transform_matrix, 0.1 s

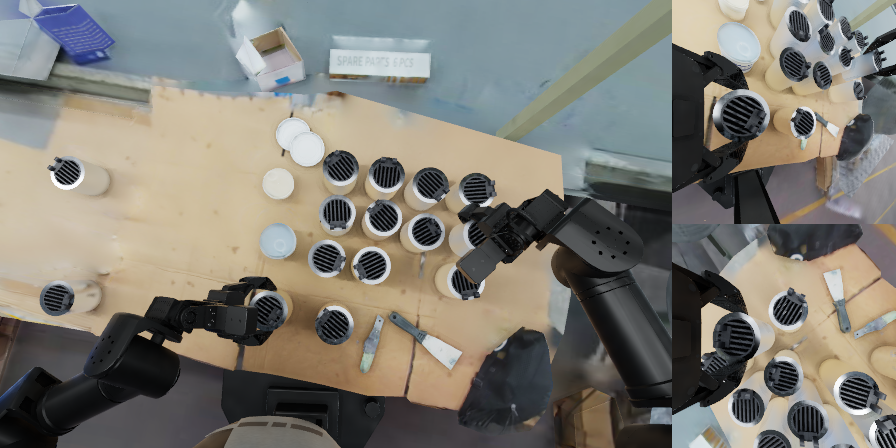R 423 -398 124, -2 0 -100, 72 70 -1, 82. L 244 40 96, -4 -58 -81, -100 4 2, 82. Camera 341 -89 980, 11 0 -99, 4 -100 0
right matrix: -0.697 0.717 -0.021 0.423 0.717 0.697 0.003 -0.398 0.016 -0.013 -1.000 0.124; gripper: 0.082
left matrix: -0.019 -0.999 -0.037 0.244 -0.815 0.037 -0.578 0.040 0.579 0.019 -0.815 0.096; gripper: 0.082

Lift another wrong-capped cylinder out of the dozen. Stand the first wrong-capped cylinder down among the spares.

right matrix: -0.699 0.715 0.000 0.428 0.715 0.699 0.006 -0.396 0.005 0.004 -1.000 0.197; gripper: 0.062
left matrix: -0.026 -0.999 -0.027 0.266 -0.814 0.037 -0.580 0.069 0.581 0.007 -0.814 0.113; gripper: 0.063
